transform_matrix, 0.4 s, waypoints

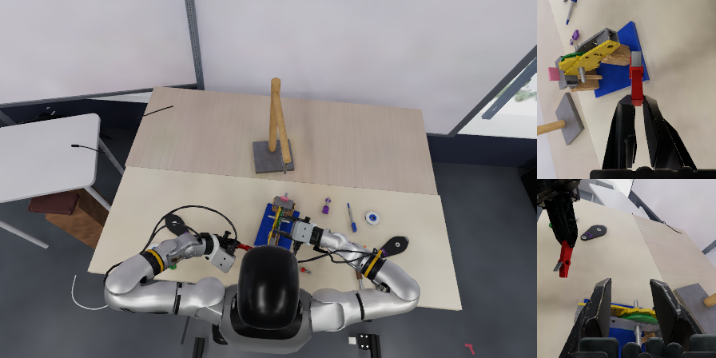R 237 -23 186, 35 88 -33, 90 -23 37, 34. L 186 102 125, 28 -68 -68, -66 38 -65, 9. Camera -91 8 1041, 49 1 -87, 7 -100 2
right matrix: -0.251 0.901 0.355 0.237 0.424 -0.227 0.877 -0.023 0.870 0.371 -0.325 0.186; gripper: 0.034
left matrix: -0.699 -0.659 0.278 0.186 -0.630 0.384 -0.675 0.102 0.338 -0.647 -0.683 0.125; gripper: 0.009

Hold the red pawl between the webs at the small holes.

right matrix: -0.059 0.963 0.263 0.232 0.350 -0.226 0.909 -0.010 0.935 0.145 -0.324 0.207; gripper: 0.035
left matrix: -0.894 -0.227 0.387 0.214 -0.430 0.681 -0.593 0.072 -0.129 -0.696 -0.706 0.166; gripper: 0.000
